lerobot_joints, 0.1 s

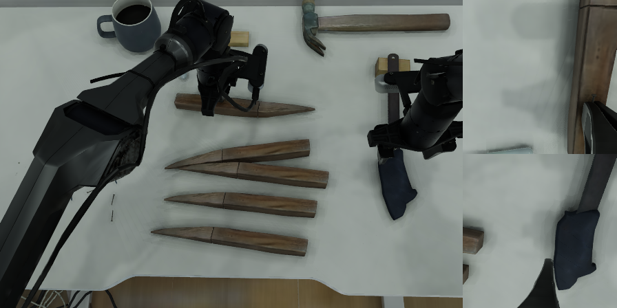R joints 7 124 -60 -1 30 3, 334 -257 87, 0 0 -100, 10 -100 0, 68. L joints -26 164 -141 2 68 70, 472 52 42, 3 -2 -100, -99 15 -4, 1. Camera -5 0 842, 41 3 -91, 0 -100 -3
{"right_j1.pos": 6.9, "right_j2.pos": 123.7, "right_j3.pos": -59.6, "right_j4.pos": -1.4, "right_j5.pos": 30.4, "right_j6.pos": 3.4, "right_grip.pos": 69, "left_j1.pos": -26.2, "left_j2.pos": 163.5, "left_j3.pos": -141.3, "left_j4.pos": 1.7, "left_j5.pos": 68.0, "left_j6.pos": 70.2, "left_grip.pos": 1}

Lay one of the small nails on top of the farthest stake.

{"right_j1.pos": 6.9, "right_j2.pos": 123.7, "right_j3.pos": -59.6, "right_j4.pos": -1.4, "right_j5.pos": 30.4, "right_j6.pos": 3.4, "right_grip.pos": 70, "left_j1.pos": -26.3, "left_j2.pos": 163.5, "left_j3.pos": -141.0, "left_j4.pos": 2.2, "left_j5.pos": 67.1, "left_j6.pos": 70.0, "left_grip.pos": 0}
